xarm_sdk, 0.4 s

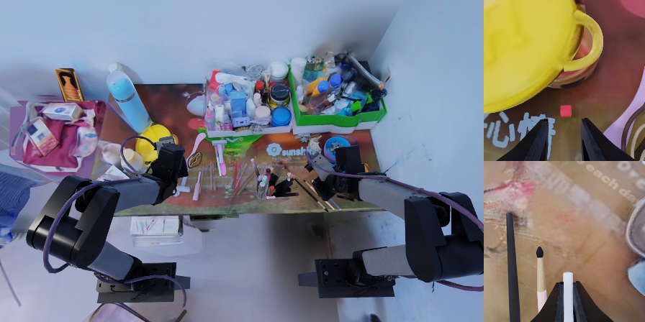R 276 -240 15, 34 26 -90, 61 -79 0, 6. L 358 238 35, 68 14 -72, 20 -98 -1, 23. Camera -23 13 854, 42 -1 -91, -2 -100 0
right.set_servo_cartesian([276.4, -239.9, 14.7, -179.9, -25.3, 37.7])
right.set_gripper_position(56)
left.set_servo_cartesian([357.8, 238.2, 34.8, -179.2, -44.1, 10.8])
left.set_gripper_position(214)

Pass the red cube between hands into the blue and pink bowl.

right.set_servo_cartesian([276.1, -239.9, 14.7, -179.8, -25.2, 37.6])
right.set_gripper_position(0)
left.set_servo_cartesian([363.4, 237.7, 33.0, -179.4, -44.0, 11.3])
left.set_gripper_position(213)
